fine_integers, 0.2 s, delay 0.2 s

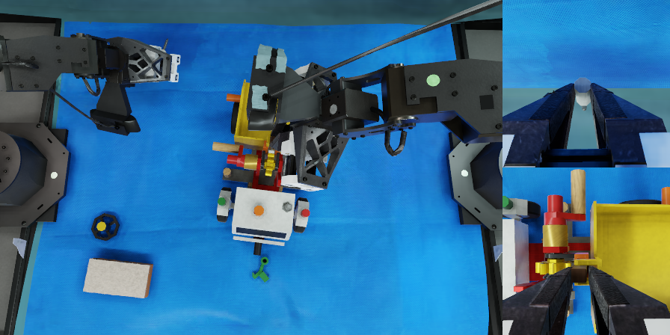R 15 -19 188, 8 49 -87, 99 -12 2, 12. L 211 198 59, 45 -23 -86, 24 96 -13, 11. Camera -136 20 657, 23 -1 -97, 1 -100 1
1519,-1943,18831,-20609,-18323,-5647,1155,21089,19806,5905,2786,26143,-2585,1090

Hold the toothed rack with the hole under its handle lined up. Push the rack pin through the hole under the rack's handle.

1498,-1944,18835,-20586,-18337,-5641,0,17772,17475,7907,5126,24635,-6083,0
